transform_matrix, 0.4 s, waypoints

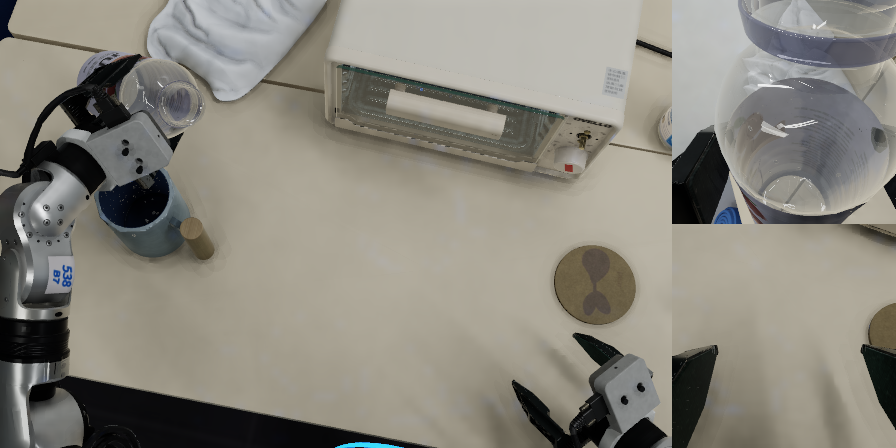R 229 -162 57, 59 68 -43, 71 -69 -11, 82. L 396 272 184, 88 -34 -33, -47 -55 -69, 72. Camera 88 37 920, 28 5 -96, 18 -98 0
right matrix: 0.377 0.714 0.590 0.229 0.241 -0.691 0.682 -0.162 0.894 -0.115 -0.433 0.057; gripper: 0.082
left matrix: -0.049 -0.470 0.881 0.396 -0.763 -0.551 -0.337 0.272 0.644 -0.689 -0.332 0.184; gripper: 0.072

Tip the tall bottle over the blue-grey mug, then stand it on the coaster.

right matrix: 0.378 0.715 0.588 0.229 0.242 -0.689 0.683 -0.161 0.894 -0.116 -0.433 0.057
left matrix: -0.077 -0.383 0.920 0.378 -0.964 -0.206 -0.166 0.321 0.253 -0.900 -0.354 0.182; gripper: 0.055
